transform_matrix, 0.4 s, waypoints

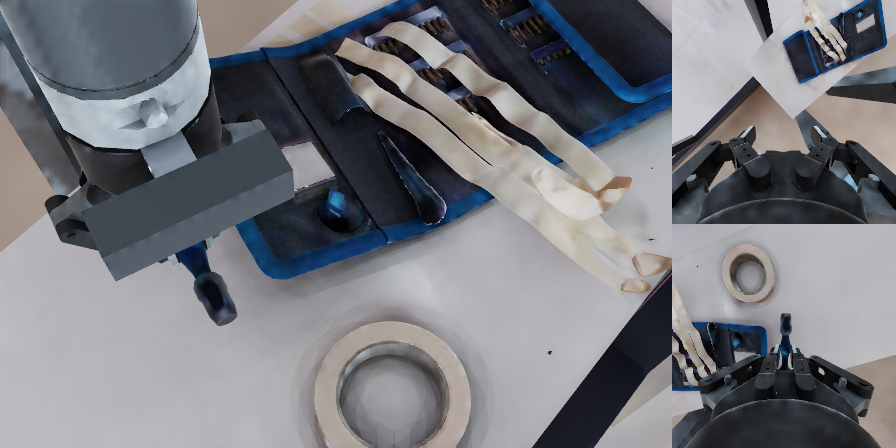R 363 -365 114, -1 -1 -100, -33 -94 1, 17. L 328 253 408, 1 0 -100, -66 -75 -1, 85. Camera 588 -472 579, -30 34 -89, 75 66 0
right matrix: 0.942 -0.335 -0.006 0.363 -0.335 -0.942 -0.009 -0.365 -0.002 0.011 -1.000 0.114; gripper: 0.017
left matrix: 0.747 -0.665 0.012 0.328 -0.665 -0.747 0.002 0.253 0.008 -0.010 -1.000 0.408; gripper: 0.085

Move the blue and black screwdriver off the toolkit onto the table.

right matrix: 0.942 -0.334 -0.002 0.360 -0.334 -0.942 -0.004 -0.388 0.000 0.005 -1.000 0.060; gripper: 0.000
left matrix: 0.747 -0.665 0.012 0.327 -0.665 -0.747 0.002 0.253 0.008 -0.009 -1.000 0.408
